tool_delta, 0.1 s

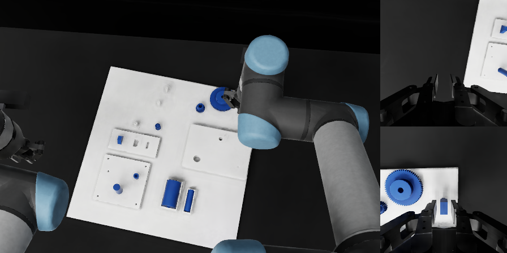R 138 1029 391, 0 100 0, 97 0 -24, 24. L -336 904 248, 0 100 0, 100 0 -8, 21. Camera 1069, 0 95 32, 100 0 0

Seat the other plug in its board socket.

R500500498500500499476 L500500500
